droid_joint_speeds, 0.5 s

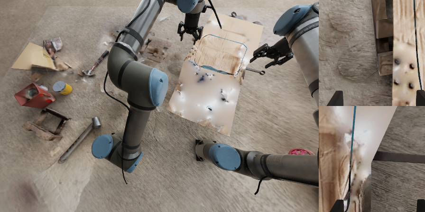R joints -102 -99 -90 -82 96 6, 517 -531 270, 3 9 -100, -31 -95 -9, 88. L joints -112 -138 -32 -101 86 4, 685 -130 260, -3 -8 -100, -44 -89 8, 87. Camera 70 -1 764, 30 5 -95, 8 -100 -3

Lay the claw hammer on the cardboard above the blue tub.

[-0.32, 0.01, 0.23, -0.27, -0.01, -0.32, 0.00, 0.37, 0.55, -0.93, 0.48, 0.00, 0.37, 0.00]
